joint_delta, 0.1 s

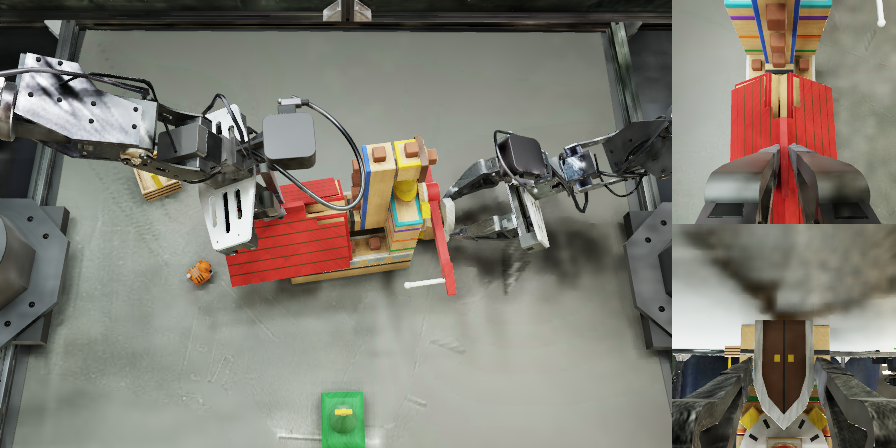R joints -36 6 67 -54 -48 14, 75 -140 47, -12 86 -50, -99 -14 -1, 44. L joints 2 -10 31 7 41 -8, 36 81 161, 7 -49 -87, -99 -15 0, 5. Camera -267 12 839, 38 0 -92, 1 -100 0

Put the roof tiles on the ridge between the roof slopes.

R511513490508497501456 L505510483495497513495
